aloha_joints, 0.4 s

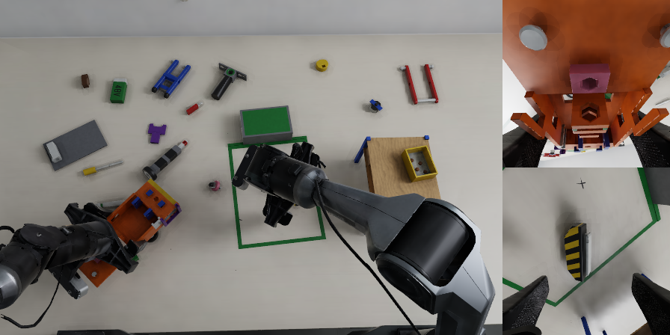R joints 47 116 -75 -24 62 0, 302 -94 64, 21 -30 -93, 82 -46 33, 94. L joints 5 79 -19 -54 27 -87, 221 237 68, 37 -33 -87, 68 73 1, 80. Camera 3 3 850, 41 -1 -91, -2 -100 0
[0.080, 1.376, -0.331, -0.940, 0.464, -1.511, 0.80, 0.817, 2.024, -1.315, -0.412, 1.083, 0.003, 0.94]

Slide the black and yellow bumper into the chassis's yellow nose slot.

[0.080, 1.376, -0.331, -0.940, 0.464, -1.511, 0.39, 0.886, 2.032, -1.270, -0.524, 1.054, -0.207, 0.94]
